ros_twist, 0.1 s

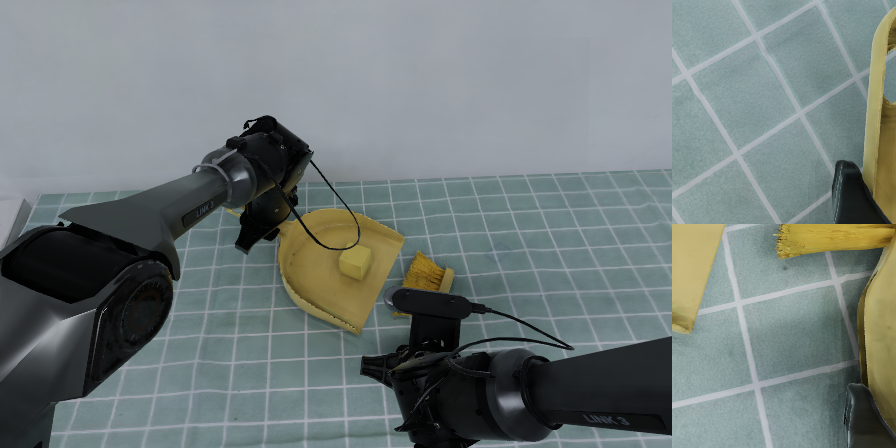R 291 -53 13, 52 -10 -85, -18 -98 0, 23. L 510 159 47, 37 21 -91, 85 -47 24, 27. Camera 17 34 582, 67 3 -74, 0 -100 -4

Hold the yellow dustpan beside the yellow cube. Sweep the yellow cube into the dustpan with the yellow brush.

right_twist: {linear: {x: 0.000, y: 0.000, z: 0.000}, angular: {x: 0.00, y: 0.00, z: 0.00}}
right_gripper: {position: 0.054}
left_twist: {linear: {x: -0.009, y: 0.001, z: -0.010}, angular: {x: 0.03, y: 0.05, z: -0.03}}
left_gripper: {position: 0.062}
